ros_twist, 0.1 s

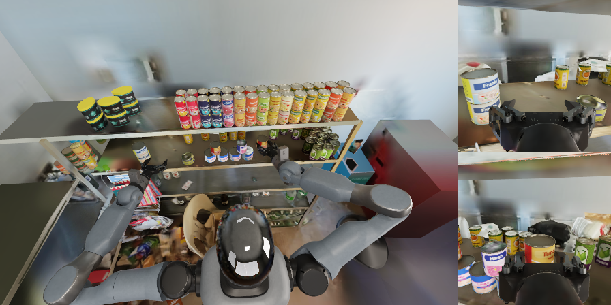R 649 -166 131, 93 26 -27, 27 -96 0, 59. L 612 426 78, 95 -18 -26, -19 -98 0, 99. Camera -127 27 923, 67 0 -74, -4 -100 -3

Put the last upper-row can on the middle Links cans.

right_twist: {linear: {x: -0.039, y: 0.221, z: 0.133}, angular: {x: -0.02, y: 0.00, z: -0.24}}
right_gripper: {position: 0.043}
left_twist: {linear: {x: 0.004, y: 0.235, z: 0.067}, angular: {x: 0.00, y: -0.04, z: 0.26}}
left_gripper: {position: 0.099}
